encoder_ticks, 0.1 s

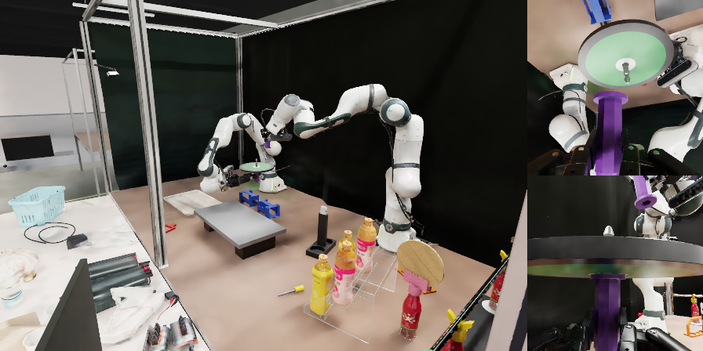R joints -6 39 19 -113 63 69 -148, 344 -184 257, -67 69 27, 72 70 -1, 28. L joints -44 -1 -8 -105 -52 129 -100, 329 -82 492, -17 -77 -62, 97 -25 5, 27. Camera 1284 1222 755, -56 -78 -28, -82 58 0
1985,2494,2260,763,2767,2829,361,28,1546,2038,1953,850,1459,3518,911,27

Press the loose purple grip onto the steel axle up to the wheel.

1975,2506,2269,774,2757,2828,364,0,1532,2137,1939,941,1417,3543,918,0
